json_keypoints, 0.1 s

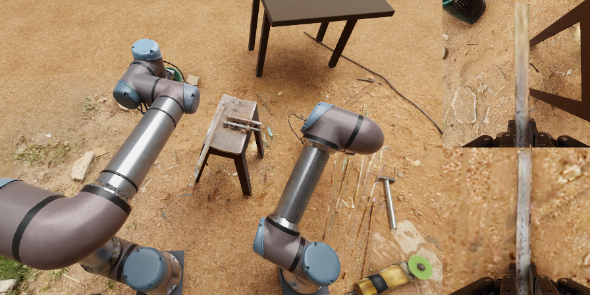R 662 -491 -418, 1 -4 -100, 5 -100 4, 19. L 515 230 64, 2 1 -100, -35 -94 -2, 19. Camera -83 31 806, 52 -1 -85, -3 -100 -1
{"right": {"points": [659.9, -486.3, -297.8, 660.8, -471.3, -418.4, 662.6, -509.9, -417.0]}, "left": {"points": [512.5, 228.7, 183.8, 508.2, 212.1, 63.5, 521.7, 248.5, 64.2]}}

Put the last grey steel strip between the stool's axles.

{"right": {"points": [660.0, -486.4, -297.6, 661.3, -480.8, -417.9, 662.3, -500.7, -417.2]}, "left": {"points": [475.8, 129.9, 184.4, 476.3, 121.5, 64.3, 483.2, 140.3, 64.7]}}
